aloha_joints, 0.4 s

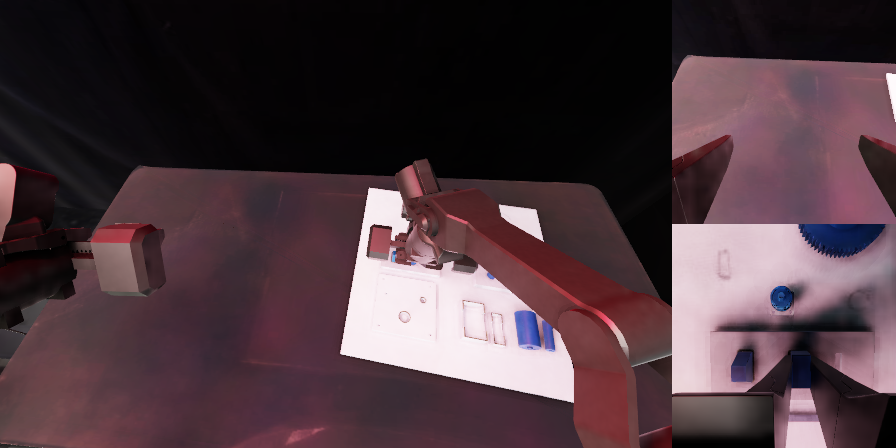R joints 15 123 92 -45 6 23, 455 -147 28, 28 -4 -96, -16 -99 0, 8. L joints -1 69 73 -45 0 0, 348 246 273, 75 -2 -66, -1 -100 1, 86. Camera 185 -16 545, 56 4 -83, 3 -100 -3
[-0.009, 1.208, 1.271, -0.782, 0.006, -0.007, 1.00, 0.268, 2.144, 1.612, -0.777, 0.112, 0.407, 0.10]

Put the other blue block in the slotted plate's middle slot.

[-0.009, 1.208, 1.271, -0.782, 0.006, -0.007, 1.00, 0.265, 2.144, 1.631, -0.802, 0.112, 0.406, 0.25]
